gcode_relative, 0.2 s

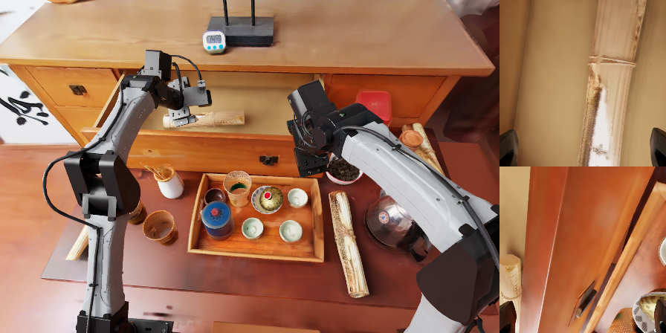R 424 -89 173, 49 11 -86, -82 -26 -50, 88. L 622 239 128, 59 -24 -77, -80 -21 -56, 88. Camera 13 -1 698, 56 6 -83, 6 -100 -3

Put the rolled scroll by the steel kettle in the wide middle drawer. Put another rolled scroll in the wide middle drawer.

T1 G91 G1 X-26.7 Y-9.1 Z10.2 A-2.6 B0.4 C2.3 S88.3
T2 G91 G1 X-8.8 Y12.0 Z24.9 A-2.4 B0.0 C3.0 S88.5
